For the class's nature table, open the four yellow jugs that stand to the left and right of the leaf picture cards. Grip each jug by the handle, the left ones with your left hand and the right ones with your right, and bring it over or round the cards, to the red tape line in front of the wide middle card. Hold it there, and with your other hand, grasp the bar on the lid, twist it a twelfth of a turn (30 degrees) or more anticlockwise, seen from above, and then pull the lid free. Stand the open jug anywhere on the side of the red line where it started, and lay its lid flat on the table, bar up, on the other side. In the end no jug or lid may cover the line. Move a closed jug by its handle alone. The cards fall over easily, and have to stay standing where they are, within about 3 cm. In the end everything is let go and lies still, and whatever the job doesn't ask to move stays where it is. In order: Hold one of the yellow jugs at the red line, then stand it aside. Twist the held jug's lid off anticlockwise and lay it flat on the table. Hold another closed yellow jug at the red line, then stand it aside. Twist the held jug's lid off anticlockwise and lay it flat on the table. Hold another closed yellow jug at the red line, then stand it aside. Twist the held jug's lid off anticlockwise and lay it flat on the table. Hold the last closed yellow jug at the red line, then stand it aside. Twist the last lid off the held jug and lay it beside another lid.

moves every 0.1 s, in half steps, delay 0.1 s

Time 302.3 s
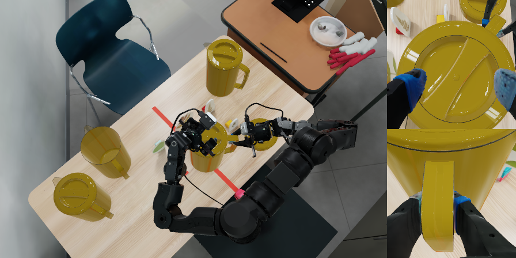C569 R528804350410543489489500599009e625766343 L511779349549574545567500426059e478758275

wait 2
L498524503
L497548505
L499558502
L503550499
L503538499
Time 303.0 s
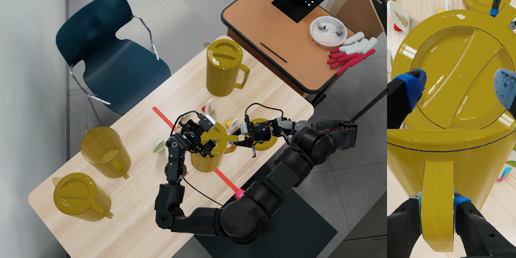C569 R528804350411543489489501599009e625766343 L510787350549575545567501426059e479761275

L503532499
L503518499501500498460e498496496
L500508500500500500460e495492497
L494502499499498502460
L491502499499496502473
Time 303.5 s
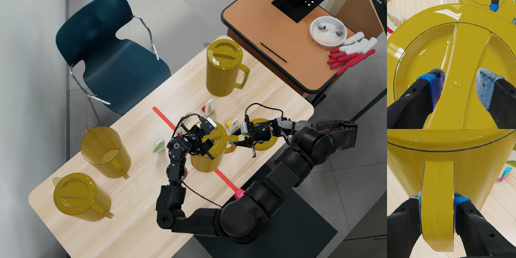C569 R528804350411543489488501599009e625766343 L512792350551574544565500424024e480763274

L493502500499498502481
L494502499499498502481
L494502499500498500481
L493502500499482502490
L492502502499468502490
L492502502501462503490
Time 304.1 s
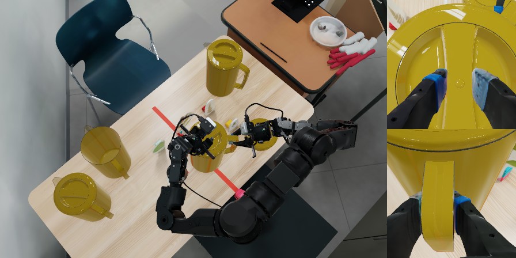C569 R528804350411543489489501599009e625766343 L511792351548574548571499430020e480763273

L493502500501462503490
L493502500501462503490
L493502500499462502490
L493502500499462502490
L491502499499462502490
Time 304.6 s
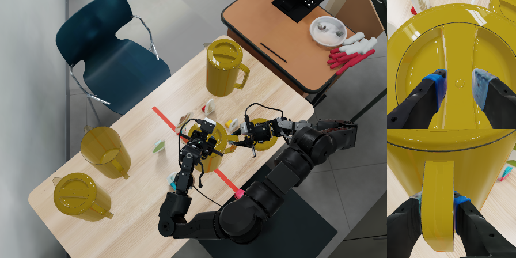C569 R528804350411543489489501599009e625766343 L511792351528574562591499460020e481766269

L491502499501462503490
L491502499501462503490
L494494499499476502490
L496488500499492502490
L496478500
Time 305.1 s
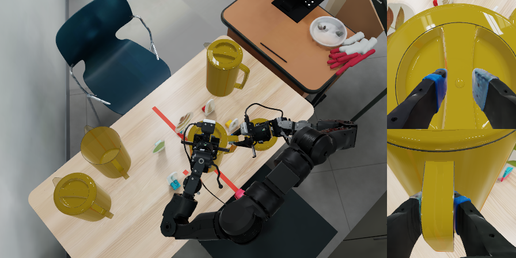C569 R528804349411543488488501599009e625766343 L510792351514574565598499481020e482767269

R500500504 L495470501
R500500504 L494458506
R502504508 L495450509505498503490
R504508509 L496444511507498504490
L498448508505500503490
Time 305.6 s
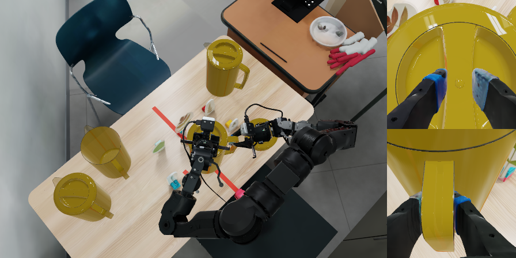C569 R528804349411543488488502599009e625766343 L509785350512576564598499483020e481765270

L499466506
L507482504505504499490
L512494503
L511494502
L511494502
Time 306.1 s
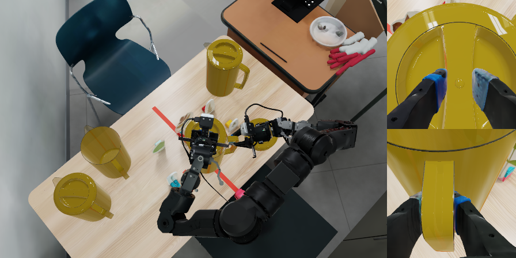C569 R528804349411543488488502599009e625766343 L508781351510575565599500484020e480764272

L511494502
L508496502
L506498501
hold
hold
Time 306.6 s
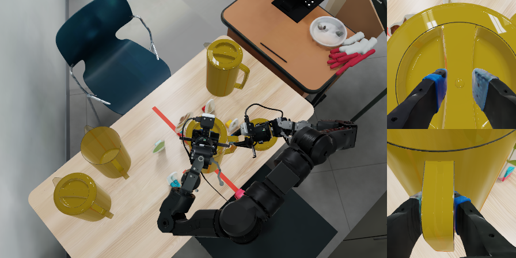C569 R528804349411543488488502599009e625766343 L509780351512574566598500483020e480764271

hold
hold
L475498483501492498490
R499498497499498502493 L451494466502484497490
R499498497499498502493 L432496457501480498490
R499498497499498502493 L437494458500478496490
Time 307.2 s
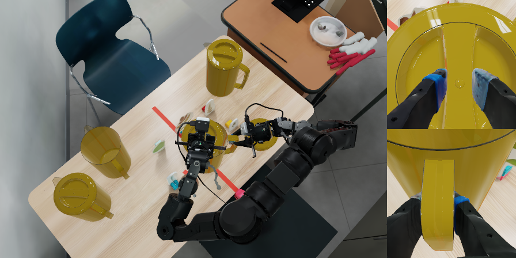C569 R528805350411544489489501599007e625766343 L502779346509573568599498490020e480762264

R499498497 L435496457500476496490
L433494456499474497490
L456498469498482499490
L456498472500480500490
L446500465498472499490
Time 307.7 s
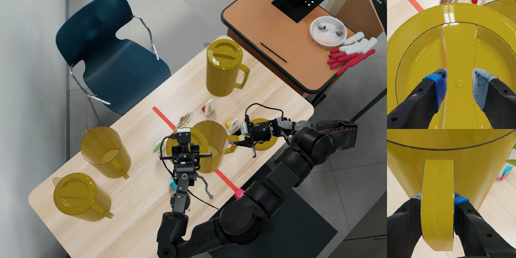C569 R528805350411544489488500599007e625766343 L490778338500572569600494506020e481759251

R499494497 L436504462496464502490
R499492497 L447506471497464501490e512504477
R500488500 L454516475496462502490e511514490
R498484499 L457522479495460504490
R500458504 L468530479495466504490
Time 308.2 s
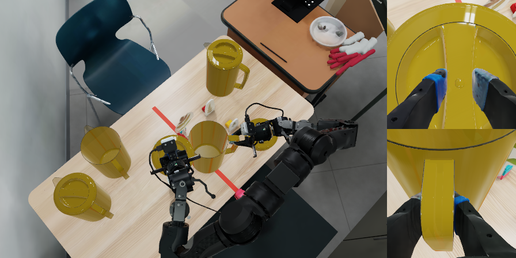C569 R529804350412545489487501599007e626764344 L476780330475574563592497539020e483758246

R501430510500504504493 L472534481496468502490
R500424512500504507493 L478532482496474502490
R508430519499506509493 L480526483498480503490
R516436528499508506493 L480528479499484502490e516518489
R520432537499510506493 L479530476497482501490e520522486
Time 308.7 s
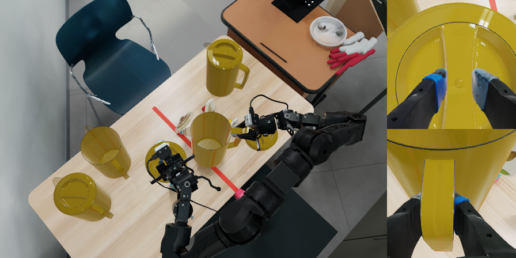C569 R532790355410544493493502600007e630757344 L470787326461573556582500558020e485760244

R512450523500508504493 L487522483498486499490
R521460527502512504493 L486522477499488497490
R535460535500516504493 L477526468502486501490
R541452548499520506493 L475534457498482499490e528508468
R527466533500514504493 L482526468496488500490e525516482
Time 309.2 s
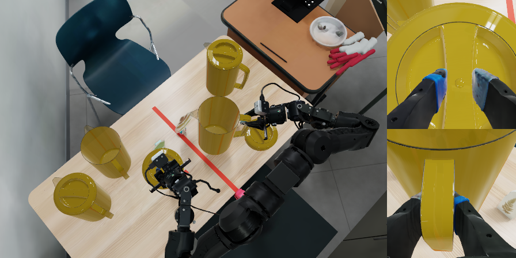C569 R538781363410543501502502600007e633753338 L467792321456573553576498565020e488762240

R533476531501518503493 L486524468498488499490
R547478535501522503493 L486526461500488500490
R559476545501528503493 L486532450497486498490
R538482530501518503493 L488520465496490500490e526510480
R541488529501520503493 L492518463497490501490e533516480
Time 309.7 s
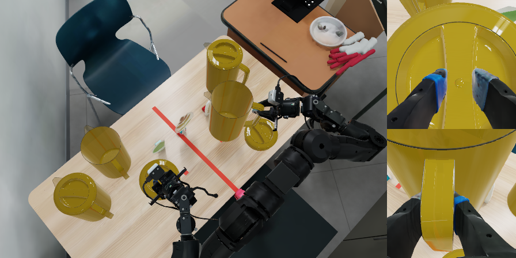C569 R549776371411543517519502598007e635753326 L464798313452574548569498572020e494762234

R553490532500524504494 L495522457500488500490
R564490541500530504494 L497528447497486498490
R565494543499530502494e491516453 L500528449497488498490
R564494541499528502494e488520458 L503528448497488501490e558516477
R560490540502528504494 L506528450498488499490e568526480
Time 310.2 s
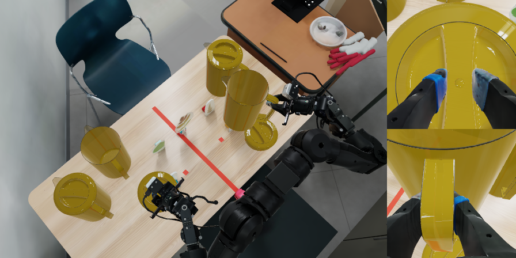C569 R563776379417544534539502592007e635754316 L463803302447574542561499579020e503763228

R560492543504530505494 L511534455499486497490
R562498544502530504494 L508536458497488501490
R560498543502528504494 L512540461496488500490
R556498550502530504494 L512546465496488500490e557524502
R552500557502530504494 L512552472498488499490e561534511
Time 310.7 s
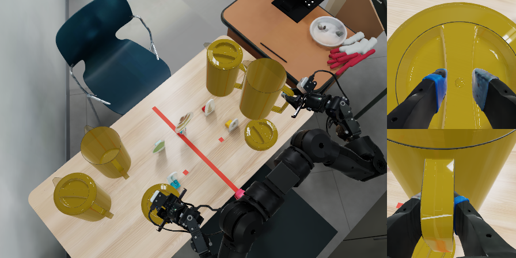C569 R579778390429545554561502579007e633757311 L465812292442573536552500585020e517768224

R547500558504528505494e492526514 L516554477499488497490
R531502565504526505494e493530528 L513552482498490499490
R519508574504528505494 L514554485498490499490
R509508575504524505494 L515556486497490498490e544528524
R504500549504514505494 L510536492496494500490e538524523
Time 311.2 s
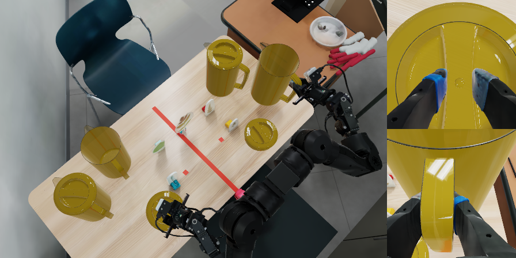C569 R588782406444544570578502562007e632761317 L469824288440574530544499590020e527773227

R491500550504512505494 L507530497
R481506563504516505494 L504532498499496502490
R477506574505518503494 L509542496
R483498553505512503494 L508530498
R477502549505510503494 L504528498497498501490e523516521
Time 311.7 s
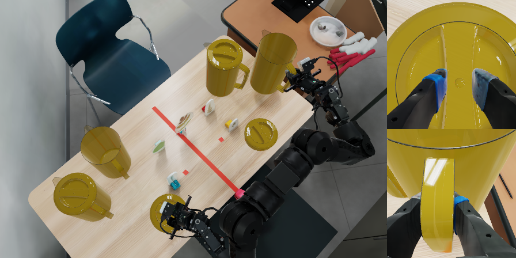C569 R586785419453544576585502552007e630765329 L471832287440575528541499591020e534777231

R471510560505512503494 L503532499499496502490e527520525
R464512567505514503494 L507540497499494497490
R475502550505510503494 L502528497
R473508545505508503494 L504528500
R471520553505510503494 L504534500499498502490
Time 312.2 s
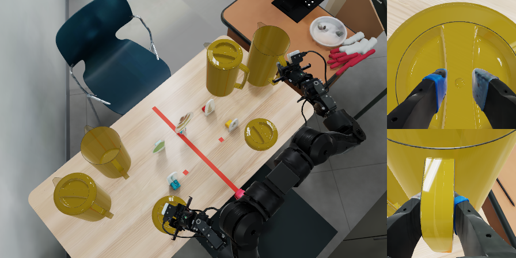C569 R580791430460544580590503543007e626767340 L472838287438574526539499592020e537780235

R469520552504508500494 L505538499
R475520541506506501494 L504534500
R483518532508504502494 L500526500
R488520523505504503494 L500520500
R490518517 L502518501
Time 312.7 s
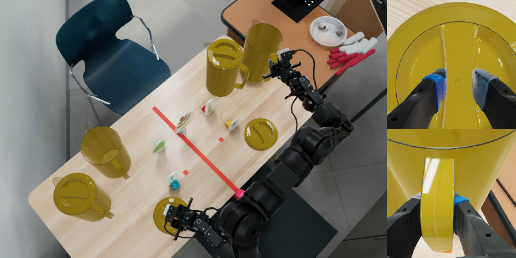C569 R575800438464544582592503539007e620770347 L472845287438574525538500593020e537782237

R489504514 L502512501
R493498512 L502512501
R495500509 L500510500
R496502507 L500510500
R494502506 L499510502
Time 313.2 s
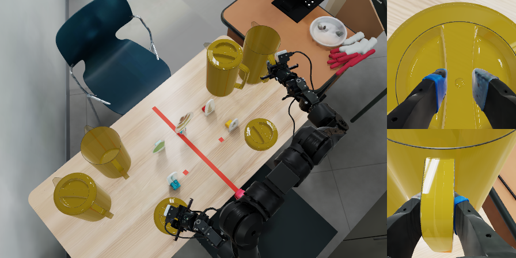C569 R575804439464543583592503538007e617772348 L472847287438574525538500593020e537783238

R495506504 L499510502
R496508502 L502512501
R496506502 L504512500
R497504501500502500540 L505510499498500496524
R498504499500502500540 L508510498498500496524
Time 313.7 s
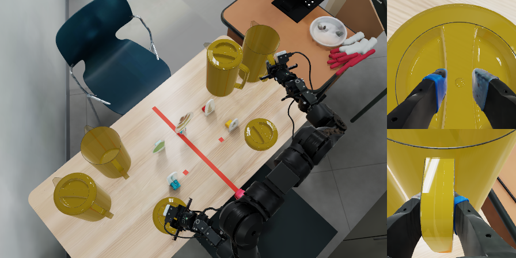C569 R574805440464541584592502539015e616773348 L471848287437573526538500593023e537783239

R498504499498500499540 L508508498498500496520
R497504498497500501528 L504506500
R497504498497500501515 L503504499
R498504499498500499506
hold
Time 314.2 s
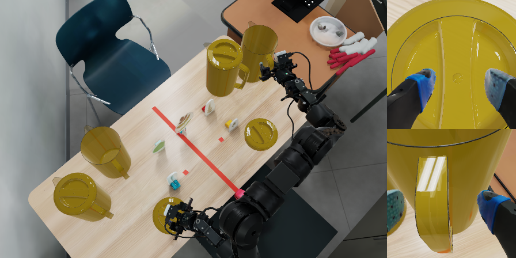C569 R574805441464541584592502538063e616773348 L472849288438574525538500593043e537783239

hold
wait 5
R512492472 L500470500
R523486446 L500440500
R523490451 L496440502
R521492452 L481440500504502509509
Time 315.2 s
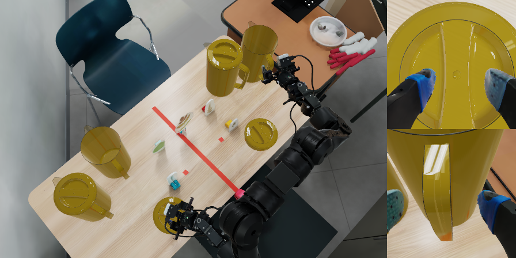C569 R576803434464541584592502538063e621772343 L473842288439575525538500593043e537781236

R523484446 L474436496504504509509
R526486436 L465422496506504510505
R518492457 L478448498505502508500
R509496485 L470454496506502510507e501494494
R501496498 L459450494507504511507e497494493
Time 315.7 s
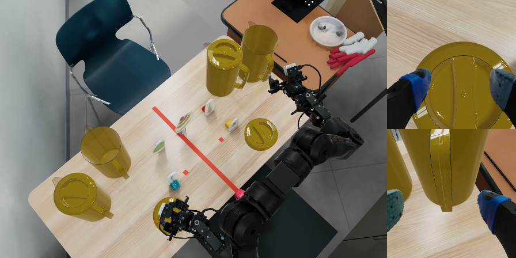C569 R581801424464541584592502538063e626769334 L467830286436571529540499592054e535778232

L444436492509504517500
L464456495504504512500
L462460494504504512500
L452456495508506514500
L437446488508506519500
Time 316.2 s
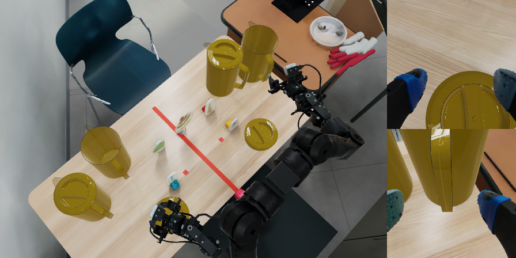C569 R581801424464541584592502538063e626769334 L458820285430563534543498590058e533777231

L458464492504502512500
L458466492506502513500
L449458493509506517500
L433448488507504520500
L456464492504502512500
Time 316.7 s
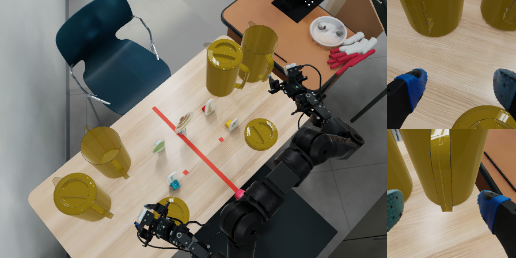C569 R581801424464541584592502538063e627769334 L444809283424551541547499588058e528776230

L456466492506504513500
L448458490507506516500
L440452487508504519500
L456464492506502513500
L466472491506502510500
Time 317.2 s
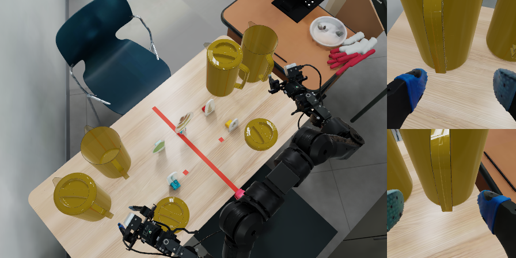C569 R581801424464541584592502538063e627769334 L433801281421541546550499586058e522776230

L469474493504502509500
L471474494504502509500
L476478497505502508500
L481482496503500507500
L483484497503500507500
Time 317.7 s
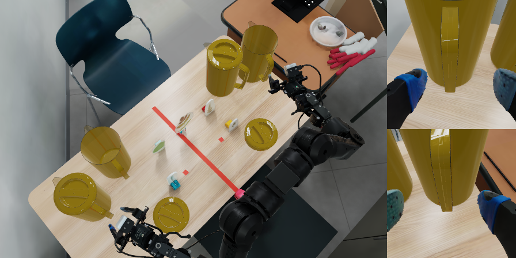C569 R581801424464541584592502538063e627769334 L428797280420535548551500586058e518775230

L485484498503502507500
L485484498
L486482496502502504500
L488484497
L492490498
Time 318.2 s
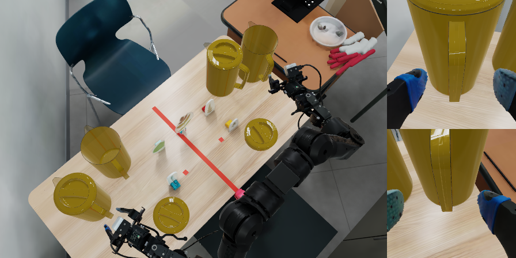C569 R581801424464541584592502538063e627769334 L425794279420532550553500585058e516775230

L496494500
L497494501
L499494502
L499494502
L499494502
L499494502
L499494502
hold
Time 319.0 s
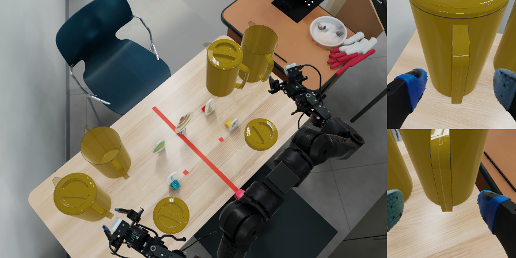C569 R581801424464541584592502538063e627769334 L424794279419532550552500585058e514775231

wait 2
L480518514496500495500
L460536528492500490500
L460540525493500489500
L458538524491500488500
L452538525490498485500
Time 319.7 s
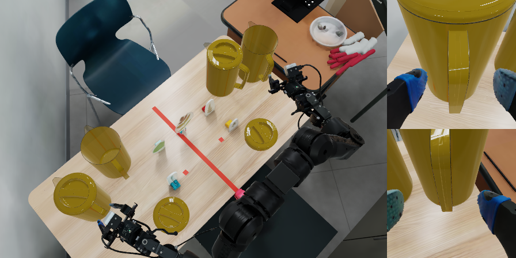C569 R581801424464541584592502538063e627769334 L417799285422539549553500585058e507775235

L466522517492498490500
L475516511495500492500
L476520509493500491500
L483516506496498495460
L493506500498498499460
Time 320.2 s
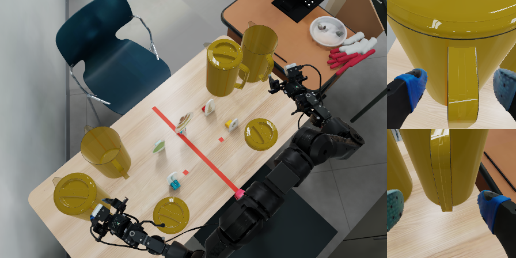C569 R581801424464541584592502538063e627769334 L410802289424545547553499585045e499775241

L501508498498500499460
L502508497497500498474
L502508497498500499483
L502508497498500499483
L502506497498500499483
